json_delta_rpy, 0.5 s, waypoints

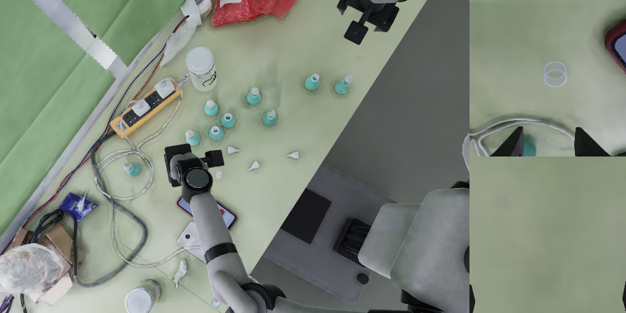R 293 -464 187, 0 0 -100, 100 -2 0, 89. L 545 89 80, 22 16 -96, -63 77 -1, 30. Camera 362 101 1157, 6 -11 -99, -89 -46 0

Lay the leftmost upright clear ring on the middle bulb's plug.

{"right": {"position": {"x": -0.3, "y": 0.0, "z": 0.1}}, "left": {"position": {"x": 6.5, "y": 10.7, "z": -63.8}, "rotation": {"roll": 0.1, "pitch": 1.1, "yaw": -1.0}, "grip": 0.36}}
